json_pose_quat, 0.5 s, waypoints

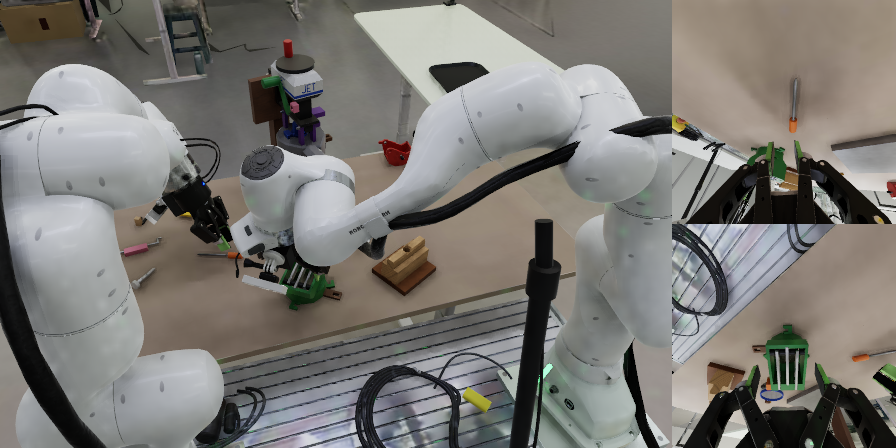R 289 114 87, 20 -15 -97, 57 82 -1, 87. L 449 247 65, -31 -38 -87, 91 -39 -15, 36. Camera -397 231 834, 72 -21 -66, -28 -96 0
{"right": {"position": [0.289, 0.114, 0.087], "rotation": [0.120, 0.294, 0.947, -0.041], "gripper": 0.087}, "left": {"position": [0.449, 0.247, 0.065], "rotation": [0.072, 0.796, 0.549, -0.244], "gripper": 0.036}}

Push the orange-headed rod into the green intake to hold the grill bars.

{"right": {"position": [0.288, 0.116, 0.092], "rotation": [0.120, 0.293, 0.948, -0.038], "gripper": 0.088}, "left": {"position": [0.458, 0.247, 0.050], "rotation": [0.086, 0.814, 0.551, -0.166], "gripper": 0.035}}
